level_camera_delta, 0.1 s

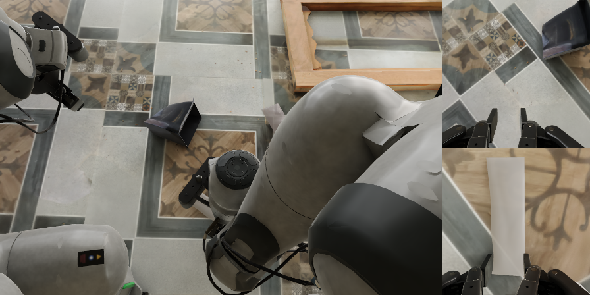R 40 851 195, -1 100 1, 58 0 82, 44. L -303 660 408, 13 98 16, 76 0 -65, 33. Camera 862, 3 91 42, 100 -3 0

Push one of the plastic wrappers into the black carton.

R501504500500500500460 L500500500500500500499
